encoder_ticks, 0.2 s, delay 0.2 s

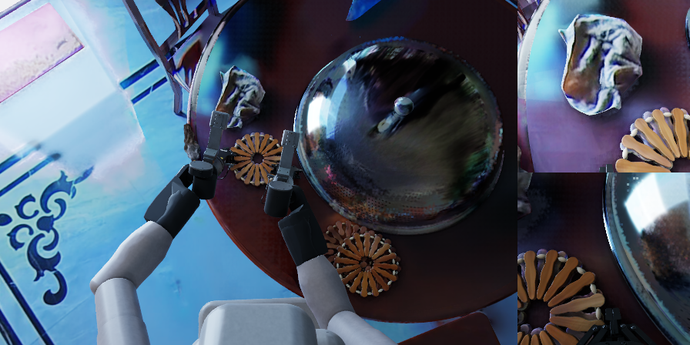R joints 20 -9 -19 -71 35 40 -51, 561 -88 15, 62 -16 -77, -27 -96 -2, 0. L joints -45 20 62 -62 -67 35 23, 617 97 17, 62 -18 -77, -28 -96 0, 0. Camera 78 7 1272, 35 -1 -94, -4 -100 -1
2273,1944,1832,1236,2443,2504,1465,0,1532,2280,2754,1337,1280,2442,2308,0

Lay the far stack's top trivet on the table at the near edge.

2295,1956,1798,1262,2473,2483,1443,0,1538,2262,2754,1333,1277,2441,2331,0
